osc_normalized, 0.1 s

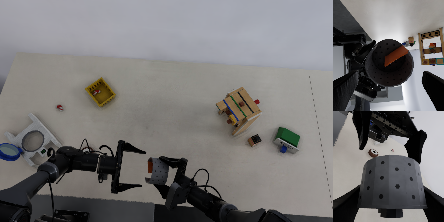R 192 -10 144, 45 85 -26, 78 -23 58, 87. L 191 57 177, 1 -93 -38, 99 -4 11, 99. Camera 71 -36 966, 39 2 -92, 6 -100 0

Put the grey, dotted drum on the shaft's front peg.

[0.000, 0.000, 0.000, 0.000, 0.000, 0.000, 0.08, 0.000, 0.000, 0.000, 0.000, 0.000, 0.000, -1.00]
